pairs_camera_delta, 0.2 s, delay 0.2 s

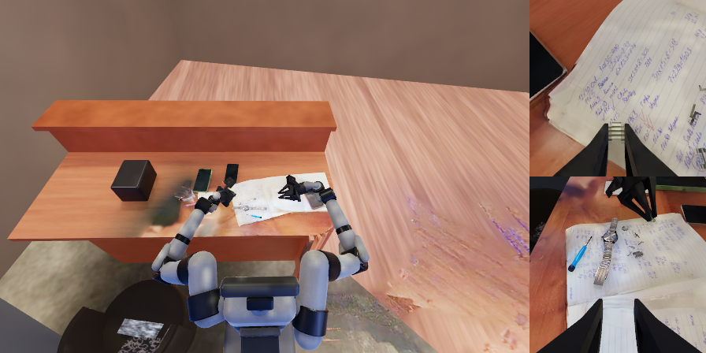R 78 92 1127, -90 31 31, -6 -79 61, 25. L -168 96 1223, 50 -5 87, 72 59 -38, 13. Camera 1042, 2 -62 -79

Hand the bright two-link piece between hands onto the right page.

R: position x=-1 y=+2 z=+0 rotation rx=+0.1 ry=+0.1 rz=+0.0 grip=-1 | L: position x=-1 y=-10 z=-14 rotation rx=-0.1 ry=-0.1 rz=+0.0 grip=-5
